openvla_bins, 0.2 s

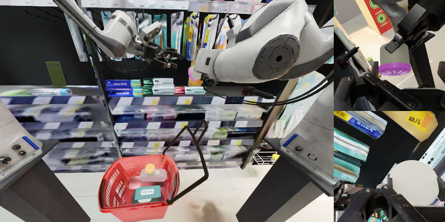R 158 -191 508, -8 -30 95, 52 80 30, 60. L 63 -226 499, 90 40 -15, -41 72 -56, 88. Camera 268, 1 -88 -48

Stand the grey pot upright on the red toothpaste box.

126 128 124 129 126 131 59 127 127 128 127 128 128 255
